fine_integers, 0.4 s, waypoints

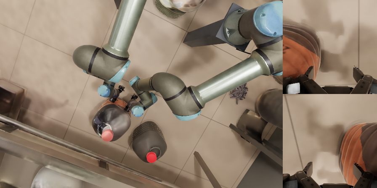R -666 -42 160, -13 17 -98, -98 13 15, 87. L -649 43 164, -15 -37 -91, 98 -19 -9, 87. Camera -314 85 1531, -18 -14 -97, 43 -90 5
-66610,-4166,15977,-20337,23448,3370,8695,-64866,4336,16449,22224,18620,-5435,8657

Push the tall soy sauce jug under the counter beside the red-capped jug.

-68188,-3804,17697,-20376,23465,3592,8760,-66677,4576,17954,22287,18708,-5713,8706
